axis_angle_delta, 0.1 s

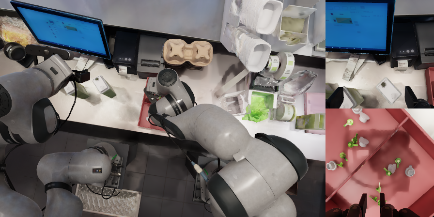R 360 19 73, -2 -2 -100, 74 67 -3, 23. L 348 366 395, 46 2 -89, 0 -100 -3, 89. Camera 183 15 1104, 11 2 -99, 16 -99 0

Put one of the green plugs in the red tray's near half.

right position: 0.6 0.0 -0.2; rotation: 0.52 -0.79 0.33 1.7
